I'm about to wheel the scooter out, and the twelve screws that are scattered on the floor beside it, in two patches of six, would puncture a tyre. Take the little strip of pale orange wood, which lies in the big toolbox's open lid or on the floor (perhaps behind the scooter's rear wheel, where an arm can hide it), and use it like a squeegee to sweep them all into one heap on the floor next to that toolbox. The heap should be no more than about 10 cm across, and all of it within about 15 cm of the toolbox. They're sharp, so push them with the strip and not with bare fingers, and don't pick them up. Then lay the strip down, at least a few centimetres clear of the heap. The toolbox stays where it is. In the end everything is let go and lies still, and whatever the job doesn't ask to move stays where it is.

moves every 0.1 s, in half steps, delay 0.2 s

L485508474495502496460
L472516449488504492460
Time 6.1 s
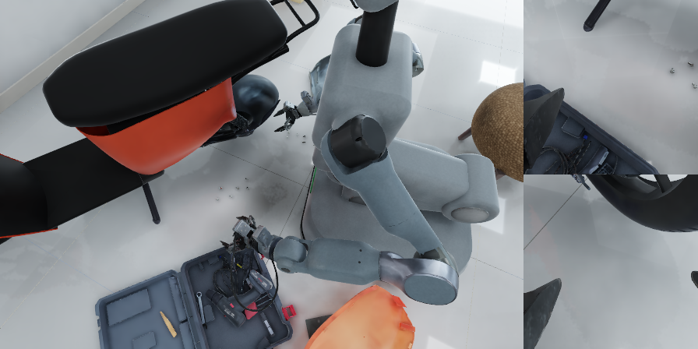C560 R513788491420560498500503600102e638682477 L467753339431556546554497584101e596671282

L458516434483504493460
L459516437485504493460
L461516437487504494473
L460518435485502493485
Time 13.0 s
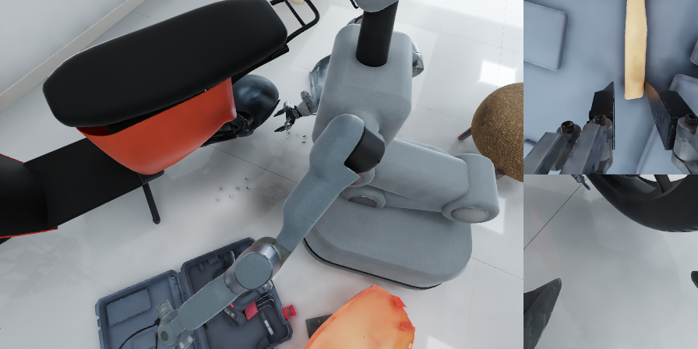C560 R513788491420560498500503600102e638682477 L417810255473596496576524561026e500684294

L499500502500500500475
L500500500500500500485
L500500500500500500486
L503502499500500500486
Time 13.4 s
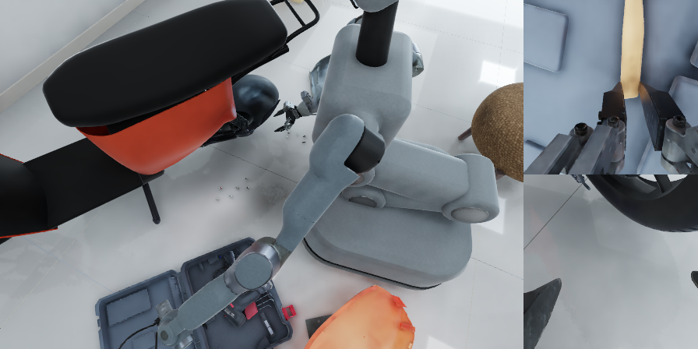C560 R513788491420560498500503600102e638682477 L416810256473596496576524561015e502684293

L502502501500500500486
L500500500
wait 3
L504482501
L505462504
L505444512
L503440524
L509424545
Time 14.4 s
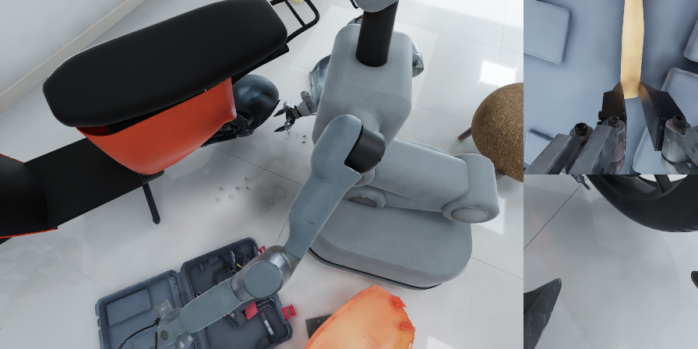C560 R513788491420560498500503600102e638682477 L418804256473596495575524562015e510682286

L513410557
L519418578502502501490
L528436597502500501490
L531462594503498499490
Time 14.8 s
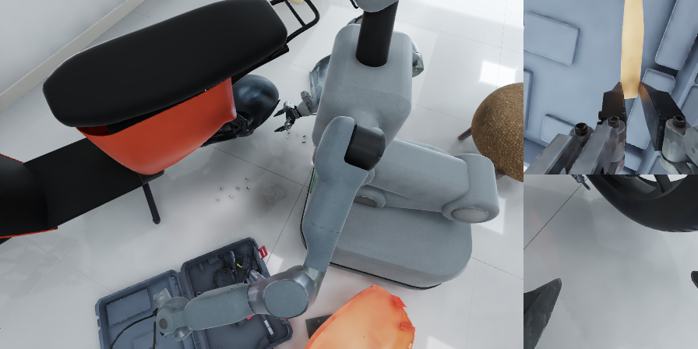C560 R513788491420560498500503600102e638682477 L421788265473596495574524563015e521676274

L526478582503498499490
L524486571502496501490
L514492547
L518496550503498499490
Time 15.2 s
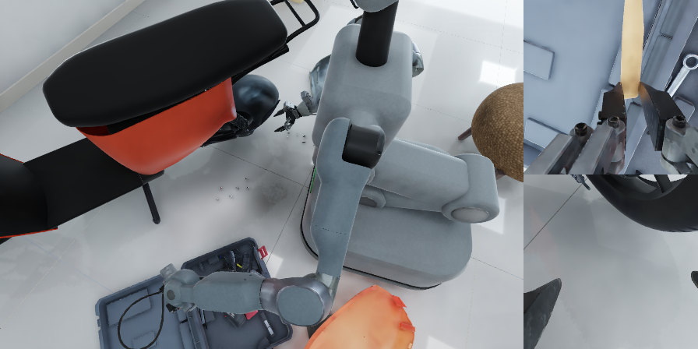C560 R513788491420560498500503600102e638682477 L427782281474596495572523566015e527672270

L522494555503494499490
L529496566501496498490
L526498536e447422483
L531502541497502495490e459448495
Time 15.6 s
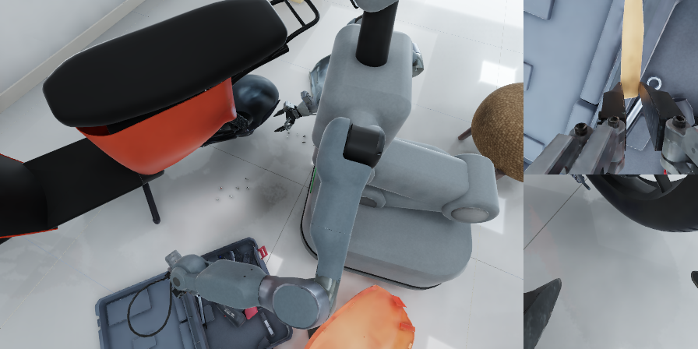C560 R513788491420560498500503600102e638682477 L429781293474596498568520571015e523664267

L528498555499496497490
L526492569501496498490
L519496544
L519496540500500500490
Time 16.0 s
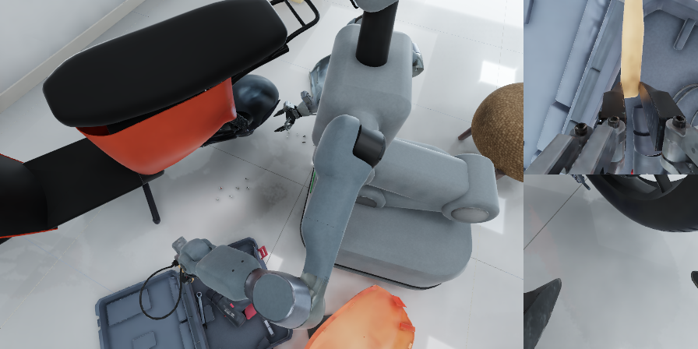C560 R513788491420560498500503600102e638682477 L435781304476597497566518573015e514654266

L524498550500494500490
L532498569503494497490
L518498548
L517500545501498498490
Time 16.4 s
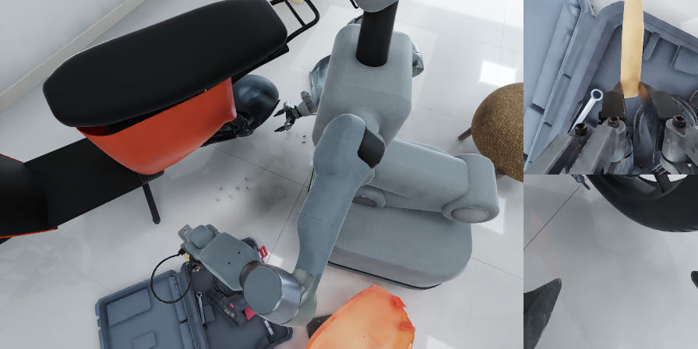C560 R513788491420560498500503600102e638682477 L440781314477597497563517576015e509651267

L525500554501494498490
L531500575503496499490
L520500548
L521502547503496499490
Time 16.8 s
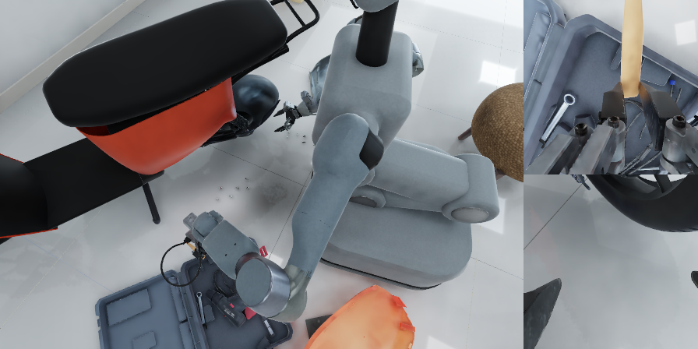C560 R513788491420560498500503600102e638682477 L444780324478597497560516578015e506653270

L525502554503492499490
L531504575505494497490e471514524
L520502548e471498518
L516502541501498498490
